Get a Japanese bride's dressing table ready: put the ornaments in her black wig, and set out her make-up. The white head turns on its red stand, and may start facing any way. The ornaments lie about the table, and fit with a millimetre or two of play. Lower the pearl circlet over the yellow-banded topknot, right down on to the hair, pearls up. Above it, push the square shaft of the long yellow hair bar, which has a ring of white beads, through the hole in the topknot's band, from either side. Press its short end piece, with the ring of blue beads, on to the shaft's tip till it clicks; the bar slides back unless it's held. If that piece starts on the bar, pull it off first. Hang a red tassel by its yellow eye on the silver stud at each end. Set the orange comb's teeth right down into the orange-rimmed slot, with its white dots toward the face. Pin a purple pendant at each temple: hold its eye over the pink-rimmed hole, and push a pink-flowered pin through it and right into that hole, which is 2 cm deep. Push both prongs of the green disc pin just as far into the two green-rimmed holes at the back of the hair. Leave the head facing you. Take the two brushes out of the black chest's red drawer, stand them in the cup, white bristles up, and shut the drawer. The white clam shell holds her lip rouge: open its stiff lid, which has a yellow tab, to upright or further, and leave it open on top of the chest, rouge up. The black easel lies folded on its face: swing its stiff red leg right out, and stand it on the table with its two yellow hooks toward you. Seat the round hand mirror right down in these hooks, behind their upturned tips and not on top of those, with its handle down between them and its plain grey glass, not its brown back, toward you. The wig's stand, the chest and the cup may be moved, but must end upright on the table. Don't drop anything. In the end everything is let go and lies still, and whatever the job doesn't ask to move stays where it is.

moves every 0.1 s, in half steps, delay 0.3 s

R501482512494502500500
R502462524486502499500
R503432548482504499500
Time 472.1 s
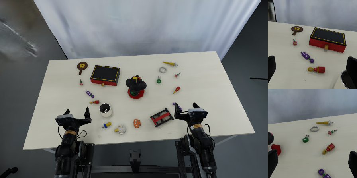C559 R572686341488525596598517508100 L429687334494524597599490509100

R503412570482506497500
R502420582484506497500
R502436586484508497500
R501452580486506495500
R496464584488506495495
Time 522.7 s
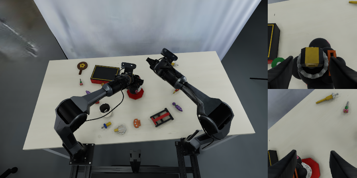C559 R538663384509576564579533449045 L499687387513572568598501480049

L501494508
L502494506
L502494506502502496475
L502496506502502498475
L502496504502502498487
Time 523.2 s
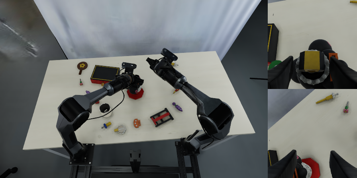C559 R538663384509576564579533449045 L500689389513572568598501480049

L500496502502500498492
L500498502502500498492
L500498502500500498492
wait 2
L502498504502510500490
L502498504502520500490
L504498504500528500490
L504498504500534500490
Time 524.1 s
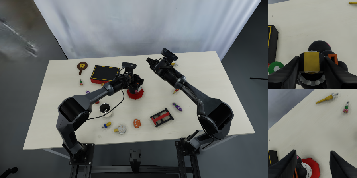C559 R538663384509576564579533449045 L500689390514571569598501479032

L504498502500536500490
L506498498500536502490
L506500496500532502490
L506500494500532502490
L508500495498532502490
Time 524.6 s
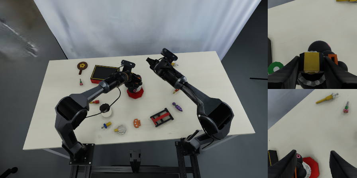C559 R538663384509576564579533449045 L500689392528571565592500460032

L508500495498534502490
L510500497498536502490
L510500495498540502490
L510500495498538502490
L512500495498536502490
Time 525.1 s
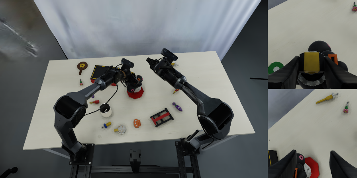C559 R538663384509576564579533449045 L501689392542571557580500440032

L511500493498526500490
L509500491498516500490
L509500491498510500490
L509500491498508500490
L509500491498508500490
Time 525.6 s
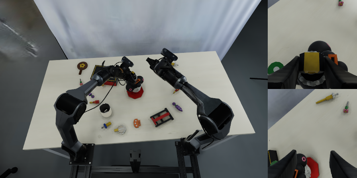C559 R538663384509576564579533449045 L502689393552571548568500427032

L509500491498506500490
L507500490
L507500490
L507500490
L507500492
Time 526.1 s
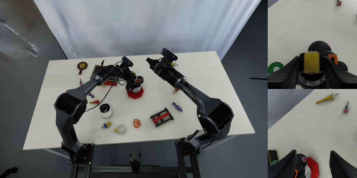C559 R538663384509576564579533449045 L502689393552571548567500426032

L504500494
L502500496
L502500496
L502500496
hold
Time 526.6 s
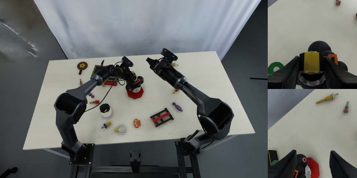C559 R538663384509576564579533449045 L502689393553571547567500425032

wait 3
R493506489498492496500 L502500498498500500508
R485512479495482490500
R478522462491470483505 L502498498500500500514
R475532450485462479505 L502498500500500500505
R474538444484458477505 L498496500502500500507
R474538442486456475500 L494492504
R478538440486454475500 L486484495502498500506
R480538441486454475500 L479478489
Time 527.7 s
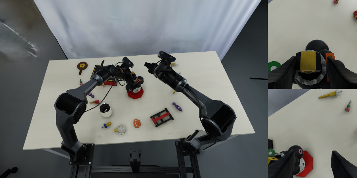C559 R536664378505578562589525461051 L502689392553572545565499424041

R482536441486454477505 L471474486
R484538441486454477505 L467478484
R486538441488454477500 L473490488
R488538439488454477500 L478502497
R490538439488454477500 L484510501
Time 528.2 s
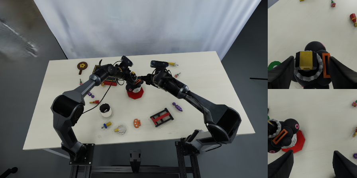C559 R532670367499583555599508489056 L501684389554570546565499424047

R490536439487454479500 L484512503
R494536439487454479506 L486512503
R496538440489454479506 L486510505
R496538442490454477505 L488508505
R494538443488454477500 L492504505
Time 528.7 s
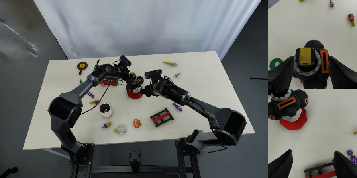C559 R530676355494588547597493525060 L500682388554571545565499424047

R485542455488454477500 L496500504
R478546462486456475500
R470550470484456475505
R464556475482458473505
R459556477482458473505
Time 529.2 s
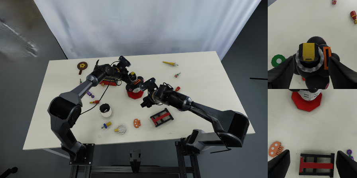C559 R528681346492591540584485552064 L498683388553572545566499424047

R457552479484458475500
R459554477484456475500
R462554475482456475500
R464556473482456477505
R466558472482456477500
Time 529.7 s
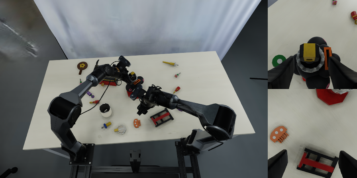C559 R520692342498596527559479578071 L498683388553571546566500425047

R466558470481456479500
R468560468481456479500
R468560468479456479500
R472560468481458481500
R482544475485472485500
